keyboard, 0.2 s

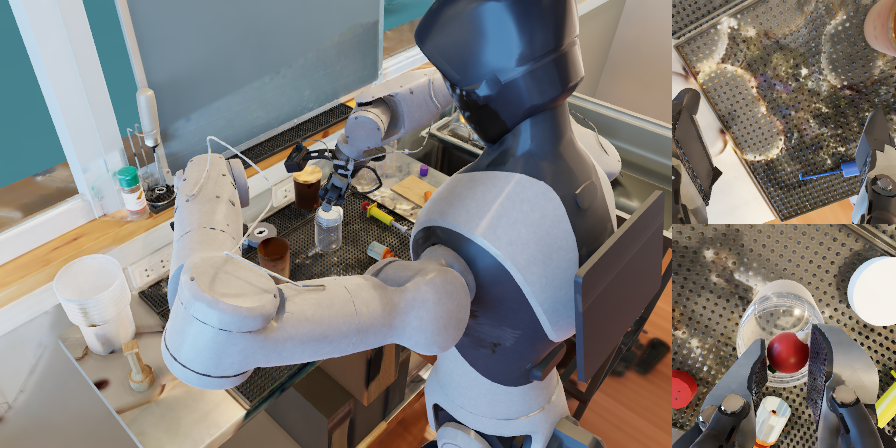R -18 779 994, -35 93 9, 25 0 97, 23. L -221 724 779, -15 90 40, 94 0 35, 84. Camera 903, 0 64 77, 100 0 0

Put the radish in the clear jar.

R> x23
